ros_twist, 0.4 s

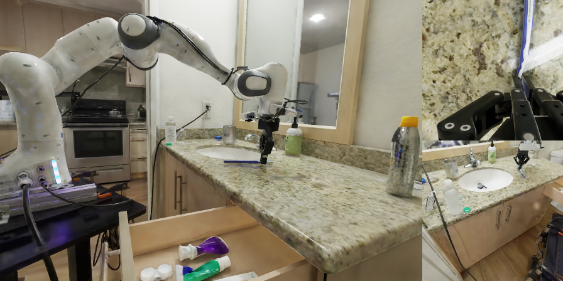R 522 -526 17, -6 7 -100, 83 56 -1, 7. Camera -207 -820 192, 80 59 -14, 60 -80 3

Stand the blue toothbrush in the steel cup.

twist: {linear: {x: 0.000, y: -0.001, z: 0.004}, angular: {x: -0.01, y: 0.01, z: 0.01}}
gripper: {position: 0.000}
